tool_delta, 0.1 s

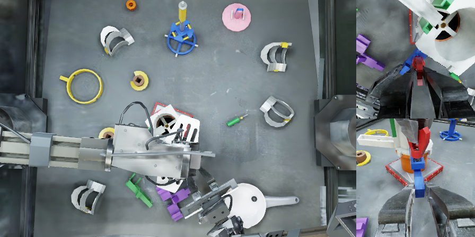R 34 650 -83, -48 25 84, 87 0 50, 13. L 9 591 -41, 0 100 1, 32 -1 95, 7. Camera 721, 0 100 6, 100 0 0

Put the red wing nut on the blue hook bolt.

R510497494503501502487 L500500500500500555493
